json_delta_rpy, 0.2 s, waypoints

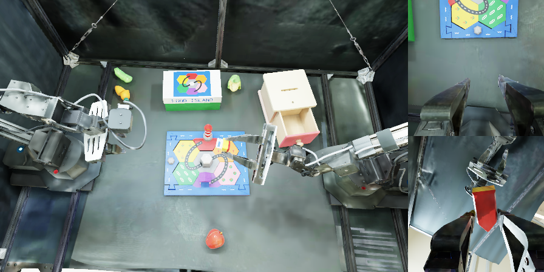R -15 -33 268, 15 99 7, -87 16 -46, 27. L 0 249 211, 8 -41 -91, -99 -10 -4, 36. Camera -271 19 890, 41 1 -91, 5 -100 1

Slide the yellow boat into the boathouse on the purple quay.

{"right": {"position": {"x": -2.0, "y": 3.2, "z": 6.1}, "rotation": {"roll": 1.0, "pitch": -0.2, "yaw": -0.1}, "grip": 0.00}, "left": {"rotation": {"roll": 0.1, "pitch": 0.0, "yaw": 0.1}, "grip": 0.62}}
